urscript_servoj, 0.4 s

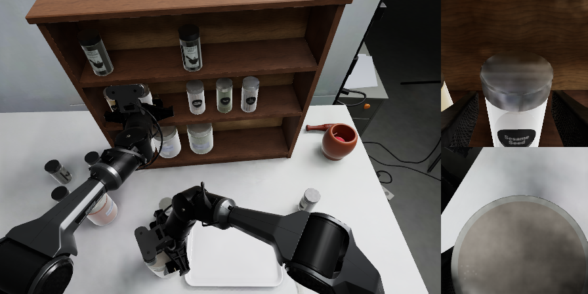R joints 63 123 -90 34 52 -79, 186 147 84, -22 44 -87, 90 44 -1, 79. L joints -20 103 -83 81 30 -90, 529 176 290, 96 2 -26, 3 -100 0, 60. Camera 9 -3 778, 58 -2 -81, -6 -100 -2
servoj([1.1026, 2.1428, -1.5755, 0.5858, 0.9099, -1.3771]) # right
rq_move(53) # right
servoj([-0.3424, 1.7946, -1.4443, 1.4106, 0.5176, -1.5751]) # left
rq_move(100) # left

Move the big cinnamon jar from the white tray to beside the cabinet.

servoj([1.0931, 2.0544, -1.5921, 0.5134, 0.9523, -1.1975]) # right
rq_move(157) # right
servoj([-0.3426, 1.8004, -1.4384, 1.4055, 0.5128, -1.5710]) # left
rq_move(99) # left
